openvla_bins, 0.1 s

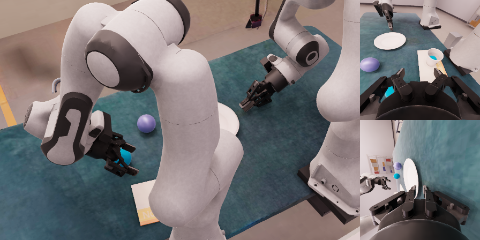R 231 -52 1533, -76 63 14, 48 41 77, 22. L -134 117 1276, 75 40 53, 17 65 -74, 85. Camera 1118, 0 -68 -73

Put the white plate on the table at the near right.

125 130 128 128 128 128 65 121 123 132 124 121 131 255
